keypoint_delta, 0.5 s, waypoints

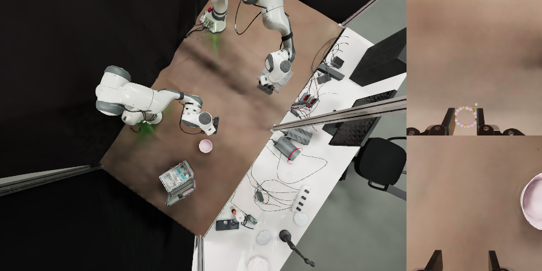R 6 1100 117, 0 100 -1, -19 -1 -98, 51. L 506 1174 439, 2 100 -3, -82 3 57, 26. Camera 1294, 0 100 3, 100 0 0

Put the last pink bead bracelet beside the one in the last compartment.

R500500500499500495501500504 L616493535521500482479502512
